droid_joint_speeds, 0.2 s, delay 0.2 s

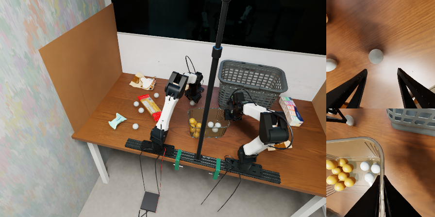R joints 20 71 41 -28 -5 7, 282 -136 122, 47 25 -85, 27 -95 -13, 7. L joints -19 126 98 -48 0 13, 457 100 70, 25 -7 -97, -52 -85 -7, 60. Camera -691 41 1022, 71 18 -68, 25 -97 0

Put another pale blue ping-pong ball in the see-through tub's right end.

[0.00, 0.00, 0.00, 0.00, 0.00, 0.00, 1.00, 0.05, 0.12, 0.08, 0.03, 0.01, 0.05, 0.39]
